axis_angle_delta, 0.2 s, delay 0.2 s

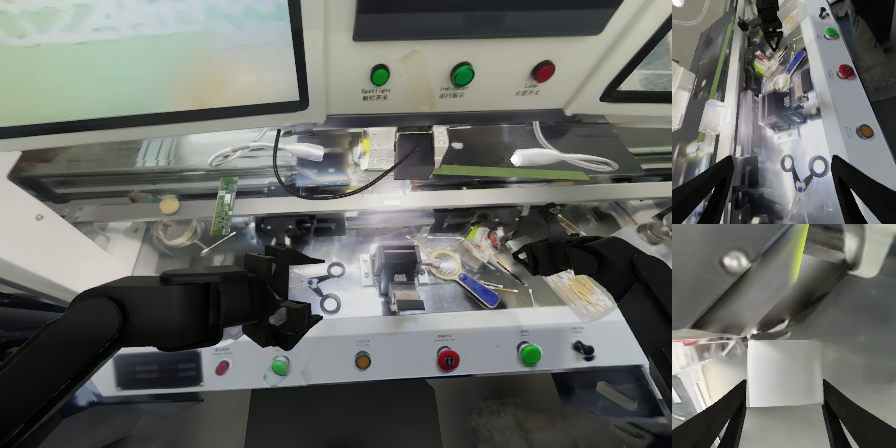R 505 -417 16, 45 13 -88, 30 -95 1, 55. L 346 54 237, 30 -77 -56, -87 3 -50, 75. Base. Camera 217 24 642, 50 0 -87, 0 -100 0

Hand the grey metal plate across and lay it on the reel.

right position: -0.3 0.3 0.4; rotation: 0.03 0.99 0.13 1.3; gripper: 4.3
left position: 0.0 0.0 0.0; rotation: 0.56 -0.70 -0.45 0.1; gripper: 7.6
base: 0.0 0.0 0.0
